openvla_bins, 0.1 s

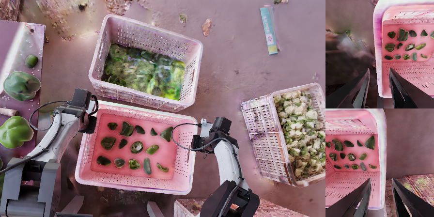R 157 167 920, -21 22 95, 97 19 17, 45. L -322 73 837, -20 22 96, 97 18 16, 44. Camera 850, 20 -18 -96

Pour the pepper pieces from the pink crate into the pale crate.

128 128 128 128 128 128 115 128 128 128 128 128 128 114
